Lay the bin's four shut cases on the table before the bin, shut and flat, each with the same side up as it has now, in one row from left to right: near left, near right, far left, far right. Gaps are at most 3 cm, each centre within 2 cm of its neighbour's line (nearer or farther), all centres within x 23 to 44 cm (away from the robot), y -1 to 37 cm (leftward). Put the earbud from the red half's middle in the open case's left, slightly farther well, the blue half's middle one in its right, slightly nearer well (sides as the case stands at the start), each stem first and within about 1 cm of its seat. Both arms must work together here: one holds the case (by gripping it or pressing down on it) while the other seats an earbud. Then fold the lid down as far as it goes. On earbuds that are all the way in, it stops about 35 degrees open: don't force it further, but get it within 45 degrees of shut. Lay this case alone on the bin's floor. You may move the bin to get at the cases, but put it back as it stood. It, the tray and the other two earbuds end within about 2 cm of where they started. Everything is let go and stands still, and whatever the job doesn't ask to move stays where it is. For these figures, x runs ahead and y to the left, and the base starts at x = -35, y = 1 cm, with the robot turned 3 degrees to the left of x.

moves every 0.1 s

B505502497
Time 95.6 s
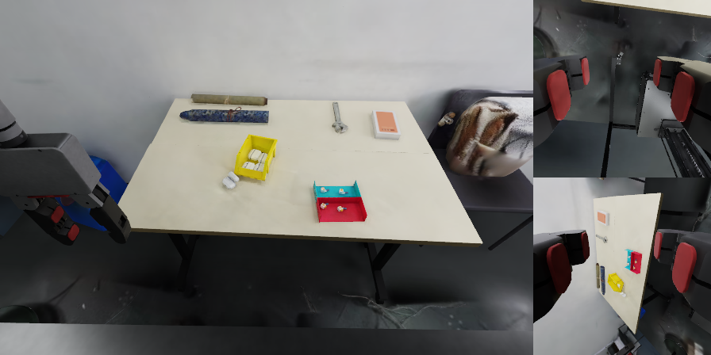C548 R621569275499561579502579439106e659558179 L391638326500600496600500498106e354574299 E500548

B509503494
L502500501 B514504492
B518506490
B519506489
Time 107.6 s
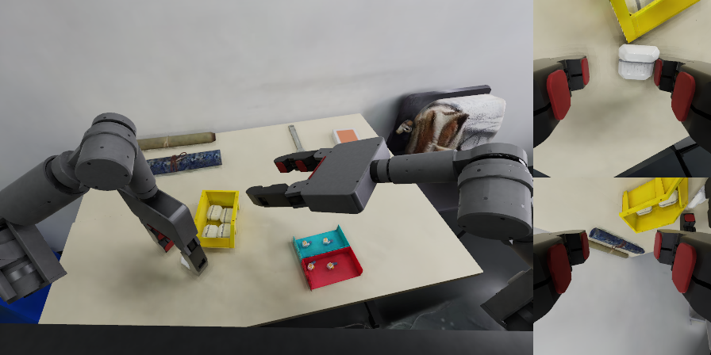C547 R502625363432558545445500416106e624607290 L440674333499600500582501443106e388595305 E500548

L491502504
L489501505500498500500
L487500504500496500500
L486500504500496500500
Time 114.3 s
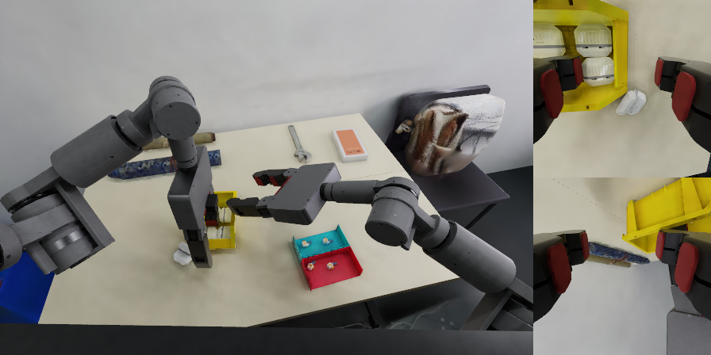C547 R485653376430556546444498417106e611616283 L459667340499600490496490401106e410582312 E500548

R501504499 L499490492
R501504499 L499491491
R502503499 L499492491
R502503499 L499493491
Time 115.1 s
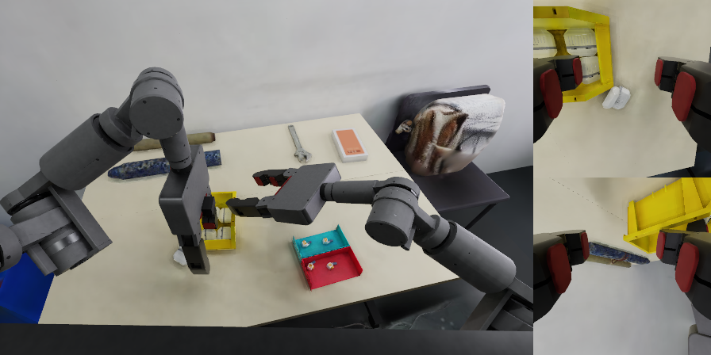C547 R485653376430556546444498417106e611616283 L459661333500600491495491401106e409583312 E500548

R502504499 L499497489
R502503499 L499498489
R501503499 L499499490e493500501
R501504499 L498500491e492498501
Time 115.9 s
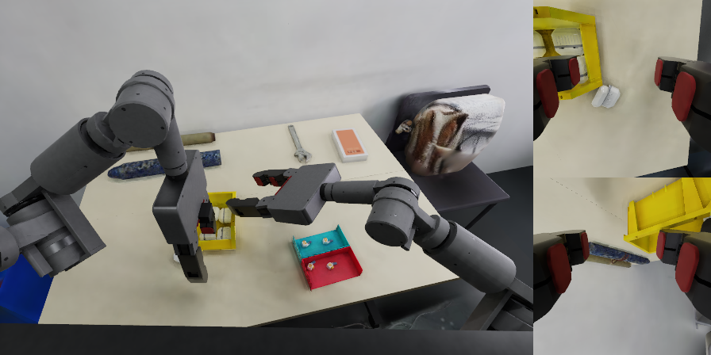C547 R485653376430556546444498417106e611616283 L459659328500600491495491401106e407584312 E500548

R501503499 L499496498
R501504500 L499494499
R502504500 L500492505
R502503499 L500490511
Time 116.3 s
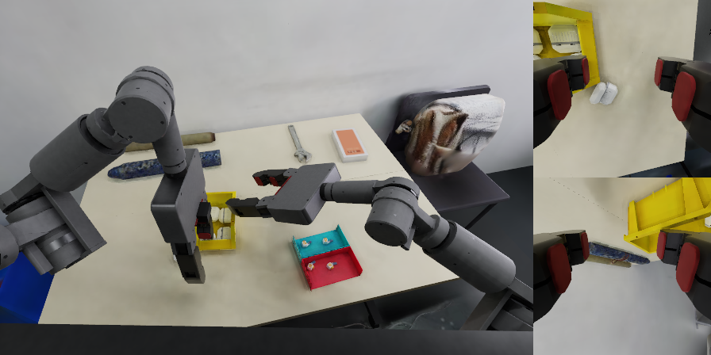C547 R485653376430556546444498417106e611616283 L458658328498599489496489401106e408581312 E500548

R502503499 L501494529499500500500
R501504499 L501498544498499500500
R501504499 L502500543
R502503499 L502500536499500500500
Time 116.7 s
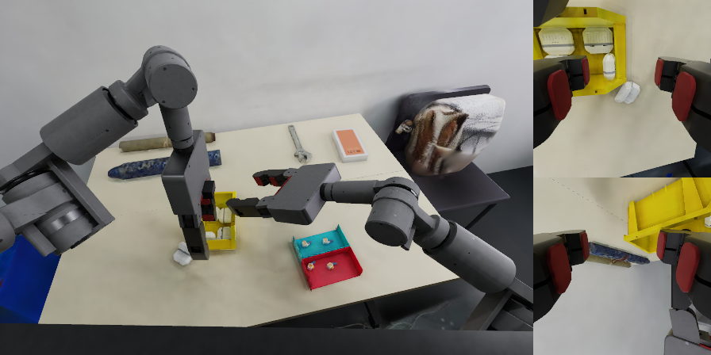C547 R485653376430556546444498417106e611616283 L459657343499599486496486401106e412572315 E500548

R502503499 L501500519
R501504499 L500498506
R501504499 L500499501
R502503499
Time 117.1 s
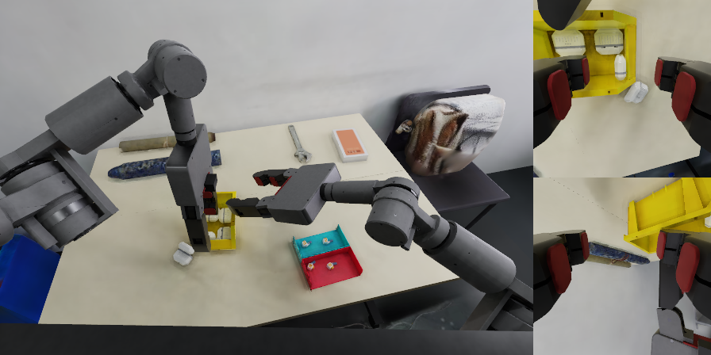C547 R485653376431556546444498417106e611616283 L459657346499599487495487401106e414568315 E500548

R502503499
R501504499
R501504499
R502503499
R502504499
R501504499
R501503499
R502503499
R502504499
R501504499
R501504499 L500507498500496500500
R501504499 L501514495500492500500
R502503499 L501518495500493500500
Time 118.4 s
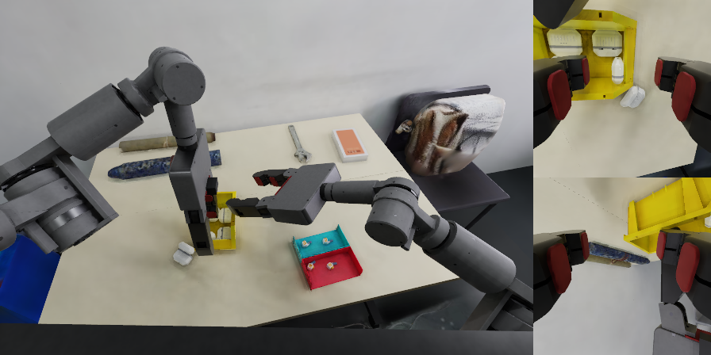C547 R485653376431556546444498417106e611616283 L460660345500599486502486401106e414571315 E500548

R502503499 L501518497500496500500
R501504499 L501515499
R501503499 L500513500
R502503500 L500507500500500500495
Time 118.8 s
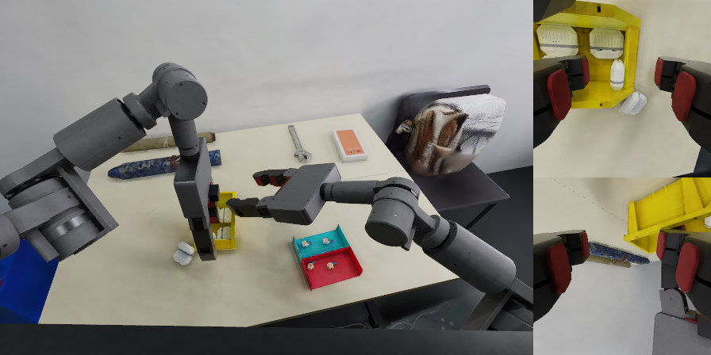C547 R485653376431556546444498417106e611616283 L460666344500599486505486401098e413575314 E500548

R502504499 L500503500500500500495
R501504499 L500501500500500500489
R501503499 L500501500500500500489
R501503499 L500501500500500500489
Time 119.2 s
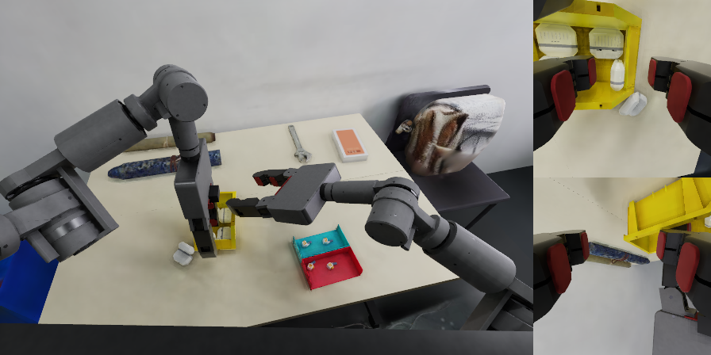C547 R485653376431556546444498417106e611616283 L460666344500599487505487401070e413576314 E500548

R502504499 L500502500500500500489
R502504499 L500502500500500500489
R502504499 L500502500500500500489
R502504499 L500502501500500500489
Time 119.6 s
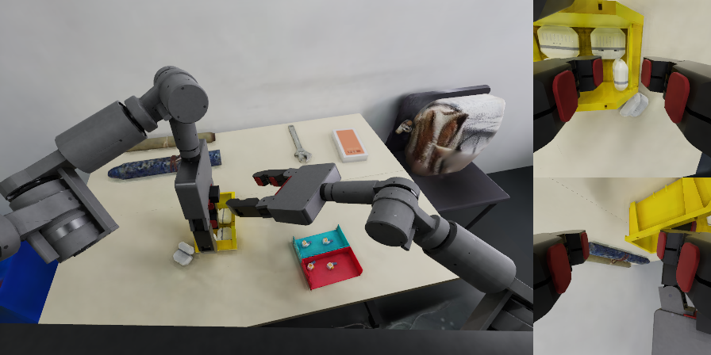C547 R485653376430556546444498417106e611616283 L460667345500599487504487401046e413576314 E500548

R501503500 L500503500500500500489
R501503499 L500503500500500500489
R502504499 L500503500500500500489
R502504499 L500502500500500500492
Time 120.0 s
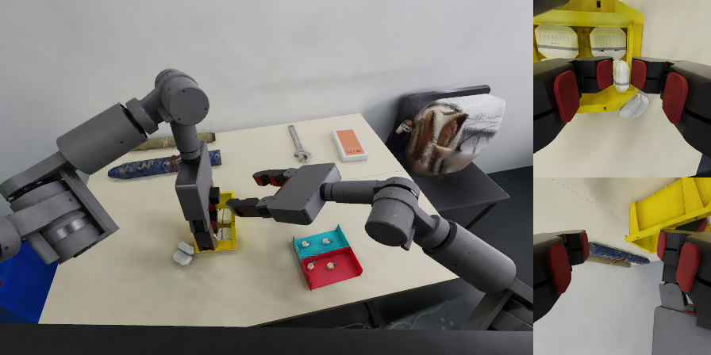C547 R485653376431556546444498417106e611616283 L460668344500599486504486401011e413577314 E500548

R501503499 L500502500500500500495
R502504499
R502504499
R501503499
R501504499 L500500500500500500505
R502504499
R502503499
R501503499
R501504499
R502504499
R502503499
R501503499
R501504499
R502504499
R502504499
R501503499
R501503499 L500499500500500500490
R502504500 L500498501
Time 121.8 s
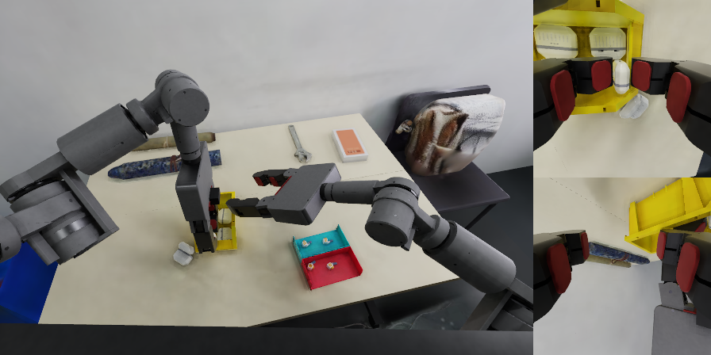C547 R485653376431556546444498417106e611616283 L460669344500599486504486401003e413577314 E500548

R502504499 L500494501
R501503499 L500490501
R501504499 L500486500
R502504499 L500483499
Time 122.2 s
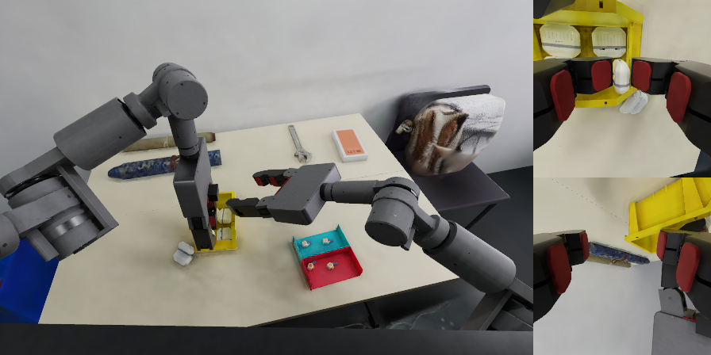C547 R485653376430556546444498417106e611616283 L459665345500599486504486401003e413574314 E500548

R502503499 L500477497
R502503499 L500472495
R501504499 L494473486497497499497
R501504499 L489476478495495498497
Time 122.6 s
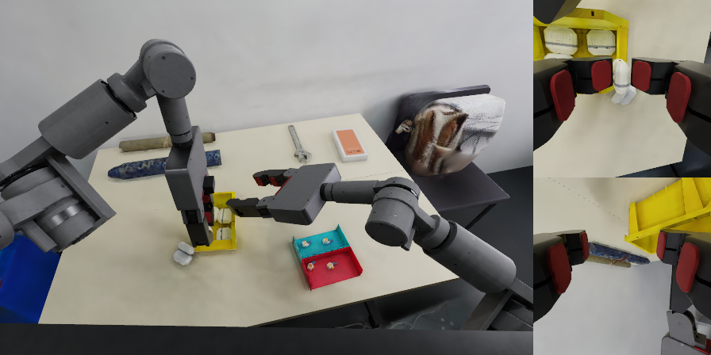C547 R485653376431556546444498417106e611616283 L459654340502599484507484402003e410572315 E500548

R502499499 L478488467491491496497
R502494500 L470498458487487495497
R502486502 L463505452484484495497
R502478505 L464505451483484494497
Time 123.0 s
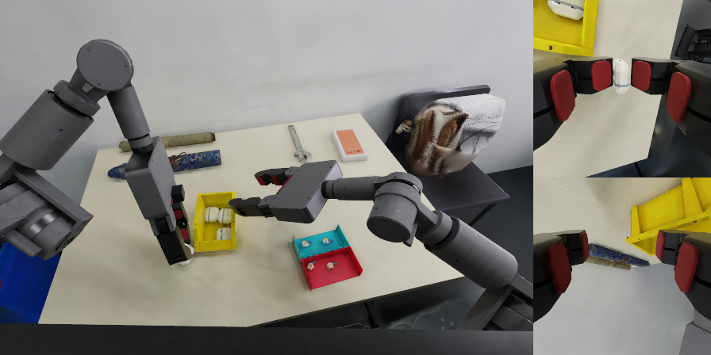C547 R488652376432558545445500417106e611614285 L446653324513594467524465409003e394581312 E500548

R504475514 L463506451483484494497
R506476522 L463506451484484493497e438523473
R506483522 L462507451484484493497e434519467
R504489517 L463506451483484494497
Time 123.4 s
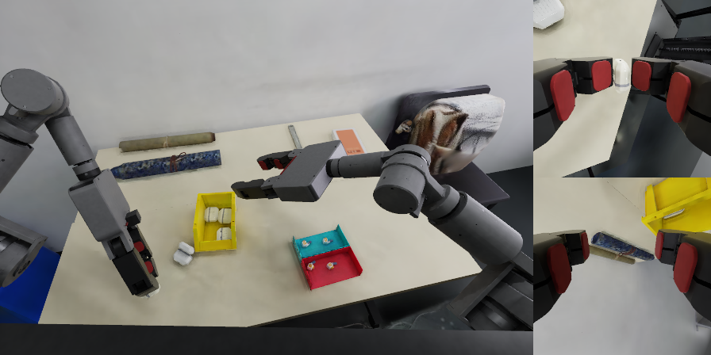C547 R489643384432557545445500417106e611609291 L430656303532582451539442428003e371591300 E500548

R502494508 L467508456485486495497
R500498501 L471511460487487495497e455510460
L480517473491491496497e468505470
L489522486495496498497
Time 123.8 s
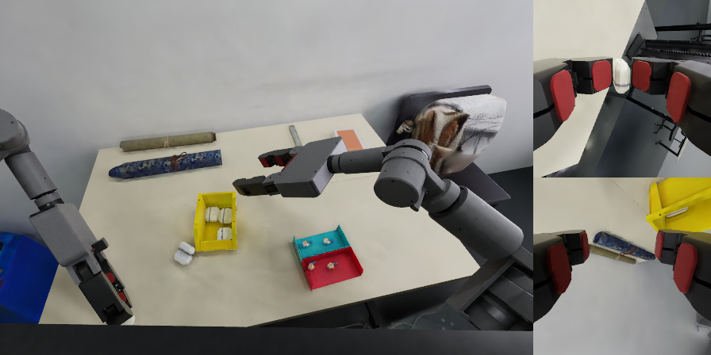C547 R490642386432558545445500417106e611607292 L420661289544571445545429445003e356596286 E500548

L497522495
L500519498
L500513500
L500507500
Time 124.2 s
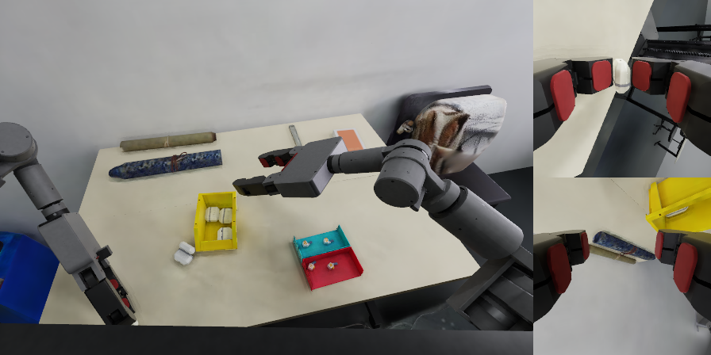C547 R490642386432558545445500417106e611607292 L419668289545570445545429446003e356599284 E500548

L500502500
hold
hold
hold
L500500500500500500540
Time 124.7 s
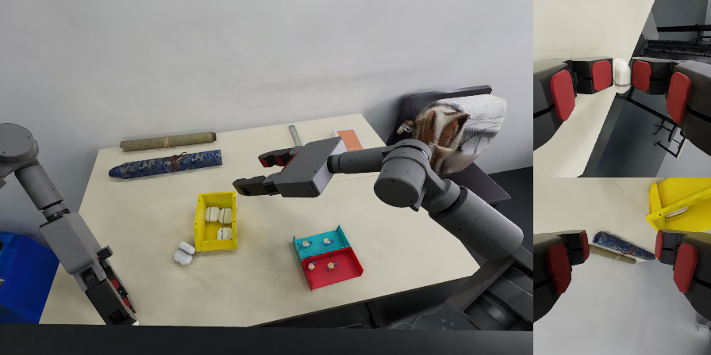C547 R490642386432558545445500417106e611607292 L419668289545570445545429446014e356599284 E500548

L499500501500500500540
L498500502500500500540
L498500502500500500540
L497499503500500500540
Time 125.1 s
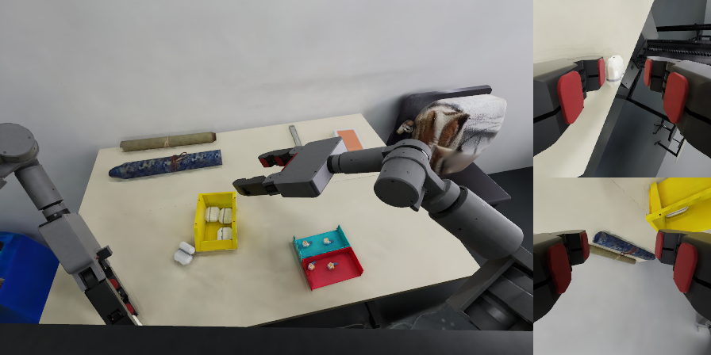C547 R490642386432558545445500417106e611607292 L419668289545570444544428446081e356598285 E500548

L496499505500499500529
L496499506500499500517
L495498506500500501512
L494497508500500501510
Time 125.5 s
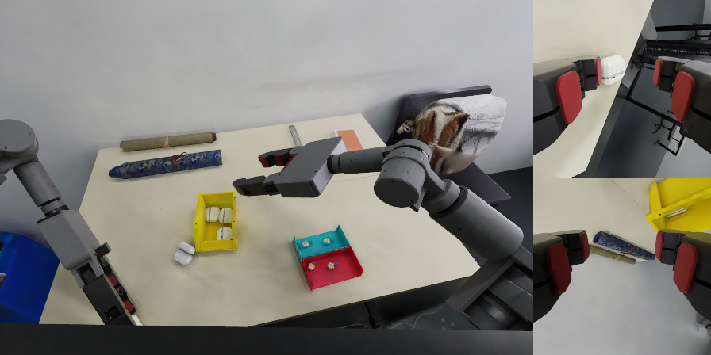C547 R490642386432558545445500417106e611607292 L418667291545569444543428446097e356597286 E500548

L493496509500499500508e497488506
L492495509500499500506e496487507
L492495510500500501505
L492494510
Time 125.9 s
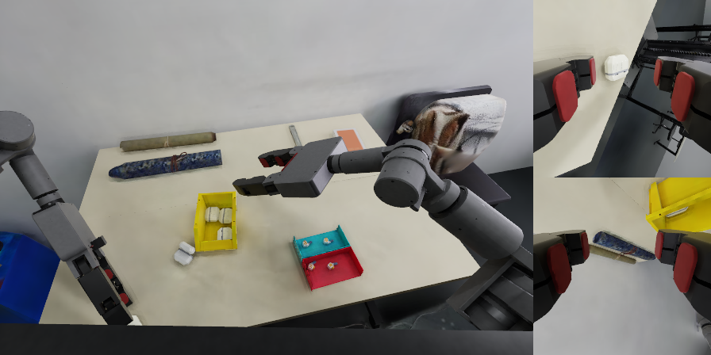C547 R490642386432558545445500417106e611607292 L414665295545570444544428446105e356592289 E500548

L492493510
L492490510
L493488509
L496484505
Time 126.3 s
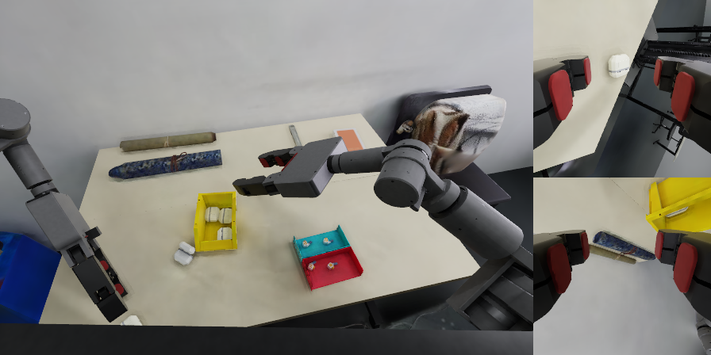C547 R490642386432558545445500417106e611607292 L411661298545570444545428446106e356588293 E500548

L498482502e492486502
L502473504501501500500e492481504
L504465507502501501500
L516473518507506503500
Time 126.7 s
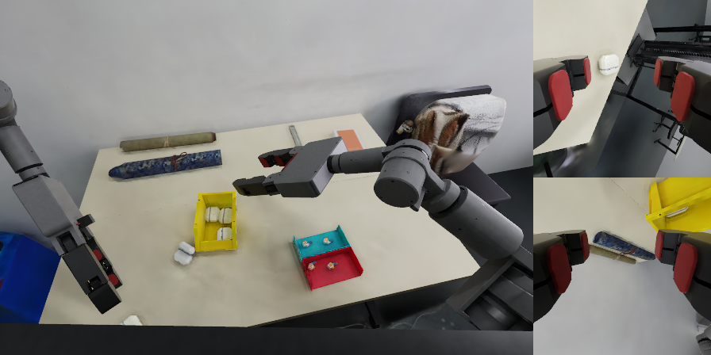C547 R490642386432558545445500417106e611607292 L413650301543572445545431443106e357581296 E500548

L526484527511511505500
L535491535514514507500
L538495539516515508500
L540496541517516508500e549475530
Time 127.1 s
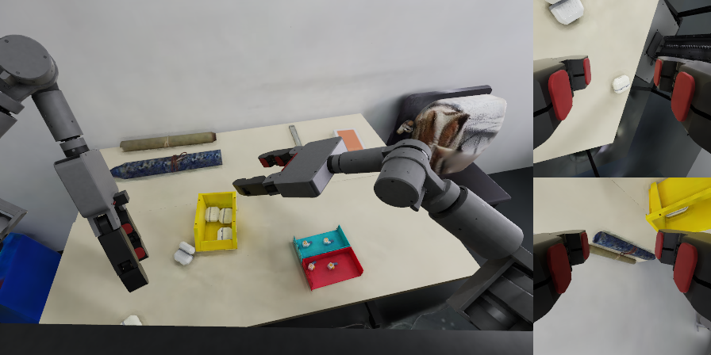C547 R490642386432558545445500417106e611607292 L427646315524586455537448423106e372574308 E500548

L540496541516516508500e553475526
L541498540516515508500
L542500538516514507500
L544504535515513505500
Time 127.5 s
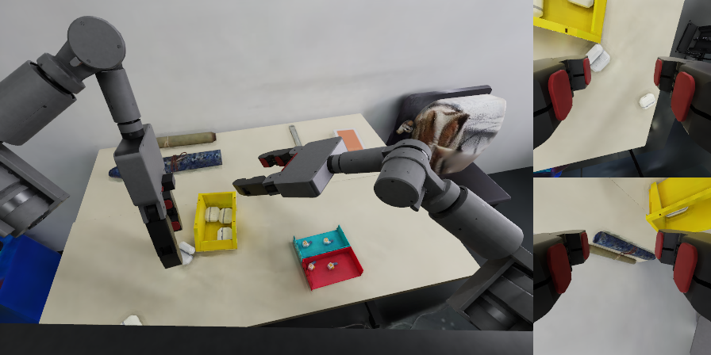C547 R490642386432558545445500417106e611607292 L445646331507596472523471407106e394566315 E500548

L546507533514512503500
L546509531514511502500e548505500
L545509529514510502500e547509497
L534508521510508502500
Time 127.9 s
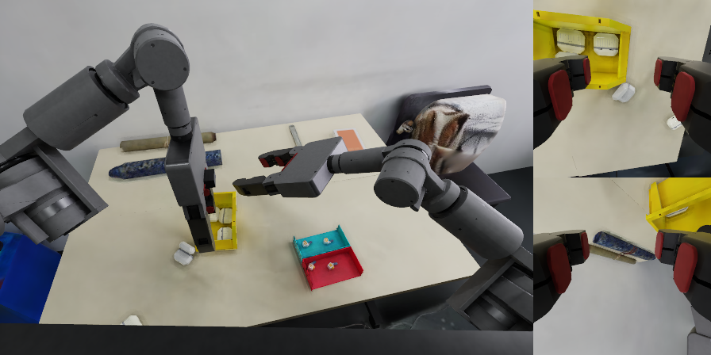C547 R490642386432558545445500417106e611607292 L464649343501600491508491401106e411566316 E500548

L523505515506505501500
L511502508503502501500
L503500503e505504499
L500500501e502505499
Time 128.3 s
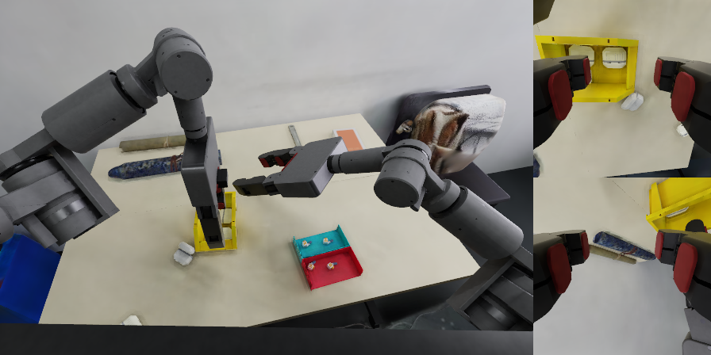C547 R490642386432558545445500417106e611607292 L468650347500600495505495400106e417566315 E500548

hold
hold
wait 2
L500511496499500499500
L500521493497499499500
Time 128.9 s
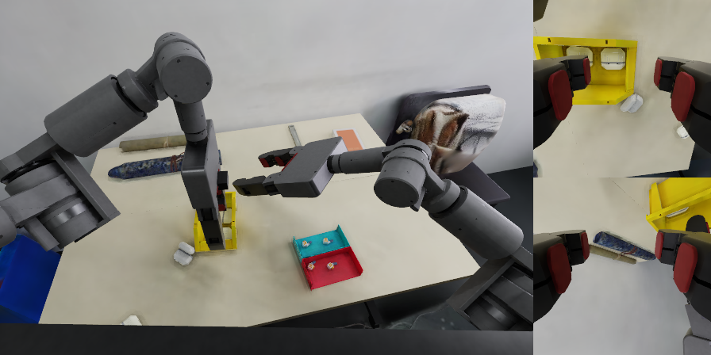C547 R490642386432558545445500417106e611607292 L468653345500600494505494400106e417568315 E500548

L500530491496498500500
L502533490496498500500
L501527493
L500518497e502516496
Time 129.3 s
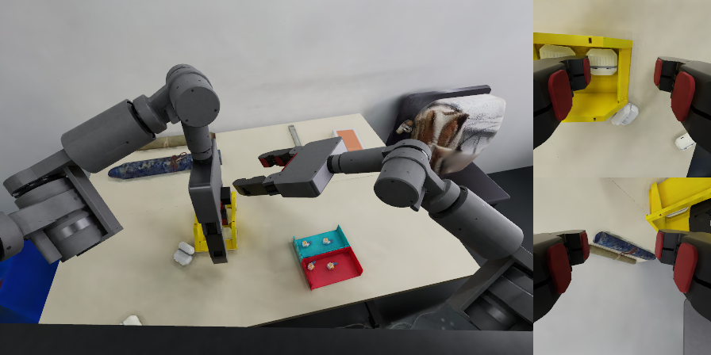C547 R490642386432558545445500417106e611607292 L468665342500599490507490401106e416575314 E500548

L500511499e503513496
L500509499
L500506503
L499504505
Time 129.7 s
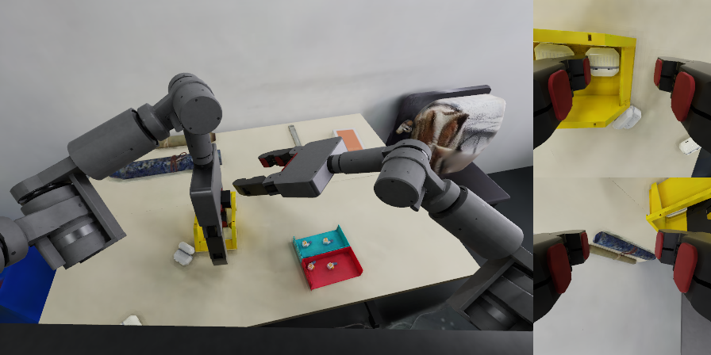C547 R490642386432558545445500417106e611607292 L467668343500599489507489401106e417578313 E500548

L499503505
L500503504
R497505502 L501504499
R494509504 L501505494
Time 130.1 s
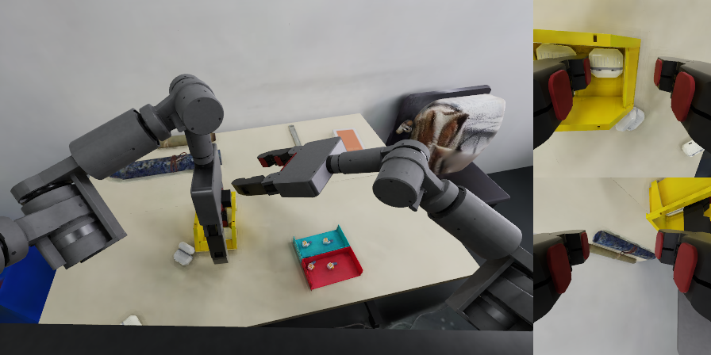C547 R489643386432557545445500417106e610608292 L468669344501599490507490401106e417578313 E500548

R490513505 L500506496
R488517505 L499508499
R489516505 L500507500
R491514504 L500505499
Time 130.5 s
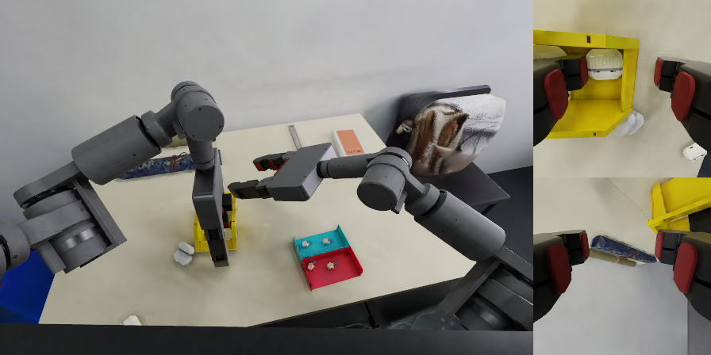C547 R485649388432558545445500417106e607608292 L468672343500599490507490401106e417580312 E500548

R495511502 L500502500
R499508500
R500506499
R501506499
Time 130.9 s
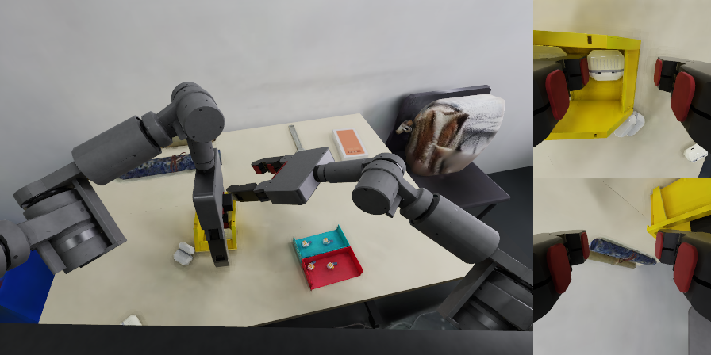C547 R484652388432557545445500417106e606609291 L468672343501600490507490401106e417580312 E500548

R501507500
R501507499
R501506499
R502506500
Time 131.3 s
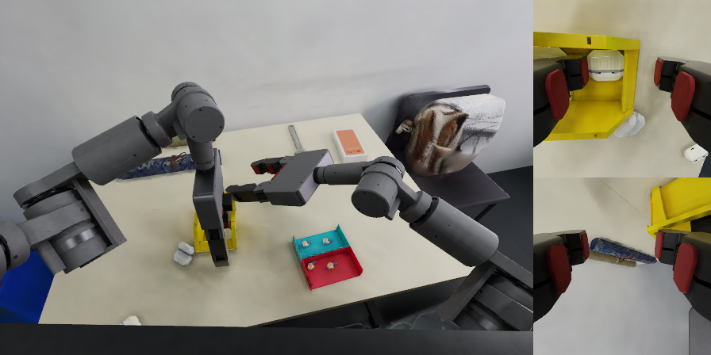C547 R483653388431556546444499417106e606610290 L468672343501600490507490401106e417580312 E500548

R502505500
R501504499
R501504499
R502504499
R502503499
R502503499
R501504499
R501504499
R502503499
R502503499
R501504499
R501504499
R502503499
R502503499
R501504499 L500500499
R501504499 L500500497
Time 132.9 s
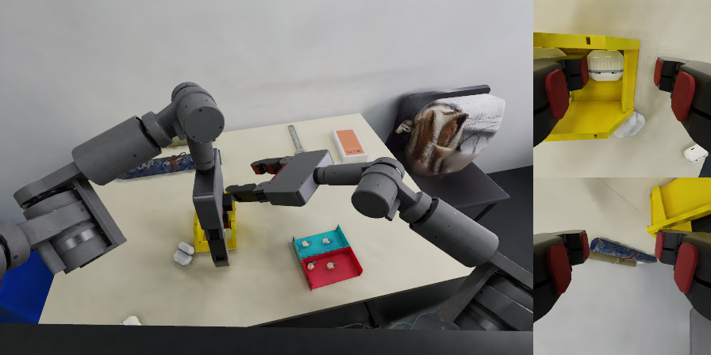C547 R483653388431556546444498417106e606610290 L468672343501600490507490401106e417580312 E500548

R502503499 L500500496
R502503500 L500497495
R501504499 L500493494
R502504499 L501490493
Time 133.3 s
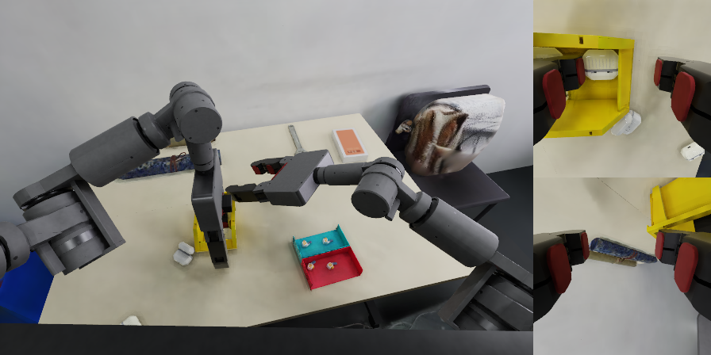C547 R483653388431556546444498417106e606610290 L468670341500600490507490401106e416580312 E500548

R502504499 L500489492
R501503499 L500489492
R501503499 L500490491
R502504500 L500491491
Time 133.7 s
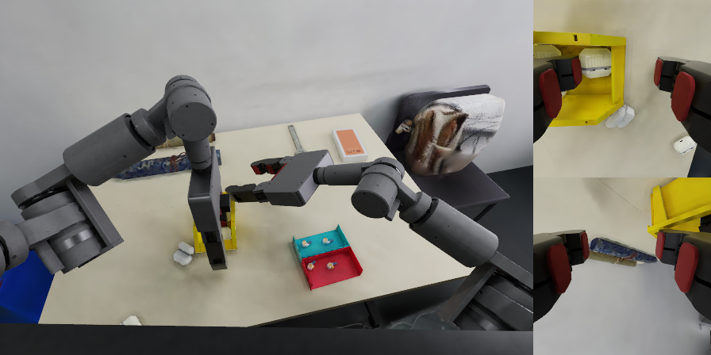C547 R483653388431556546444498417106e606610290 L468666338500600491507491401106e415580312 E500548

R502503500 L500491492
R502503499 L500492491
R502504499 L501493490
R502503499 L501493490
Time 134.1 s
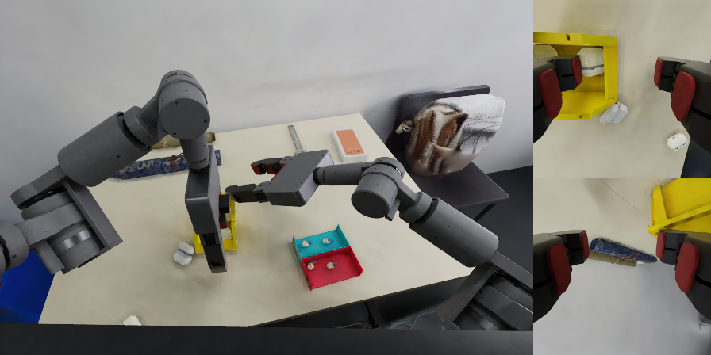C547 R483653388431556546444498417106e606610290 L468663335501600491508491401106e415580312 E500548

R502503499 L500493490
R501504499 L500495489
R501504500 L501496488
R502503500 L501497488
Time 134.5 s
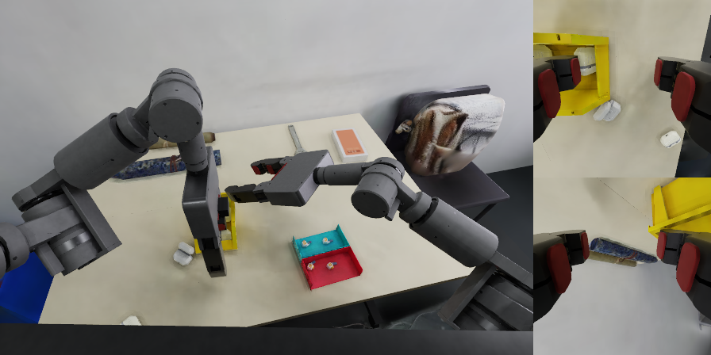C547 R483653388431556546444498417106e606610290 L469660331501600491508491401106e415581312 E500548

R502503499 L500498489
R502504499 L500499490
R501504499 L501500491
R501503499 L501500492
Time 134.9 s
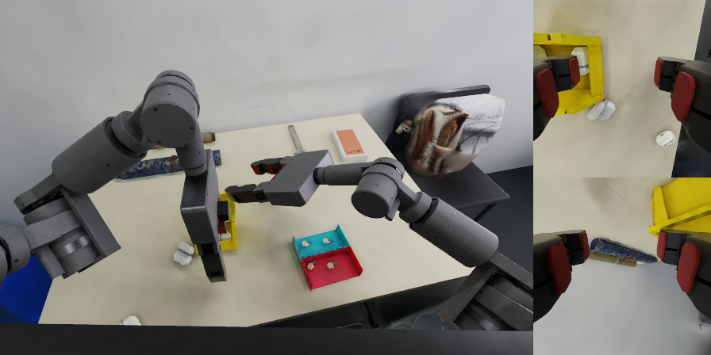C547 R483653388431556546444498417106e606610290 L469660328501600491508491401106e415583311 E500548

R502503499 L500500493
R502504499 L500499495
R501503500 L500498496
R501503500 L499496497e497493503
